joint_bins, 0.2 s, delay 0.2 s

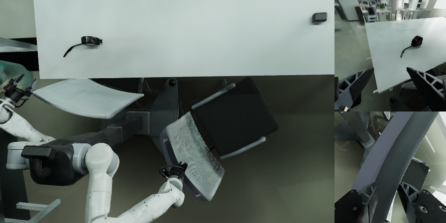R joints -40 80 -25 -120 9 -27 33, -109 -501 165, 18 -2 -98, 76 -63 16, 31. L joints 100 -75 -140 -113 18 36 -82, 360 397 148, 76 -33 -56, -39 -92 2, 80. Camera 322 -642 1306, -12 18 -98, -1 -98 -18

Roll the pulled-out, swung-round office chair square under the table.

132 132 125 131 111 118 123 0 128 128 128 128 128 128 128 255
